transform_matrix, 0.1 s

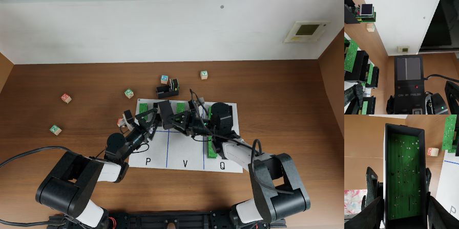R 328 -14 179, 26 95 -17, 3 -18 -98, 46. L 350 47 174, 73 -68 1, -1 -1 100, 93. Camera -6 -3 899, 45 -2 -89, -3 -100 0
right matrix: 0.966 0.032 0.256 0.328 -0.246 -0.179 0.952 -0.014 0.076 -0.983 -0.165 0.179; gripper: 0.046
left matrix: 0.680 -0.013 0.733 0.350 0.733 -0.007 -0.680 0.047 0.014 1.000 0.005 0.174; gripper: 0.093

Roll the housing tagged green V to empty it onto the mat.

right matrix: 0.966 0.038 0.255 0.328 -0.245 -0.180 0.953 -0.014 0.082 -0.983 -0.165 0.179; gripper: 0.027
left matrix: 0.699 -0.004 0.715 0.349 0.715 0.001 -0.699 0.046 0.002 1.000 0.004 0.174; gripper: 0.094
